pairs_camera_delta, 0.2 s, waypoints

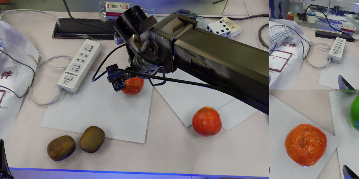R 8 -37 595, -16 16 97, 92 -34 21, 83. L -308 112 447, -5 -78 62, 99 -10 -5, 84. Camera 602, 0 -52 -85

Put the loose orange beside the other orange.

R: position x=-3 y=+7 z=-1 rotation rx=-0.8 ry=+0.7 rz=+0.1 grip=+1 | L: position x=+0 y=+0 z=+0
